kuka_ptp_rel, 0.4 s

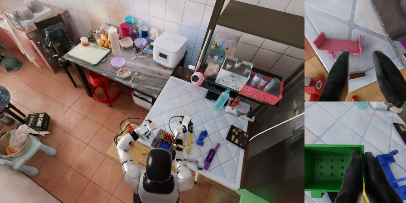R joints -68 4 -30 38 -12 43 -44, 435 -236 110, 57 -69 -45, -62 -72 32, 3. L joints -83 47 -63 13 -54 71 -21, 354 81 80, 28 -24 -93, -80 -60 -8, 29. Camera -139 36 1199, 57 3 -82, 8 -100 2

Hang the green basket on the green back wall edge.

R: PTP_REL {A1 -1.77, A2 2.62, A3 -5.28, A4 -10.57, A5 6.12, A6 17.98, A7 3.23}
R: GRIP(0.0)
L: GRIP(29.1)
